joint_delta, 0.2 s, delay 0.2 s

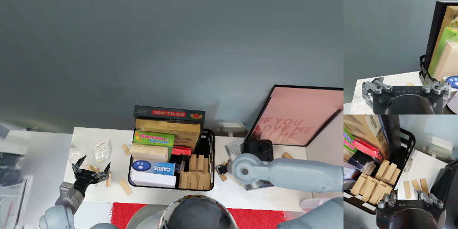R joints 39 28 -97 138 132 -24 59, 290 -173 167, 20 7 -98, 37 -93 1, 42. L joints 107 -79 -73 -135 -17 33 41, 305 339 221, 80 -21 -56, -24 -97 1, 104. Camera 73 39 1284, 37 1 -93, 1 -100 0

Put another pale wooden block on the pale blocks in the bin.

R416471446438304445373502
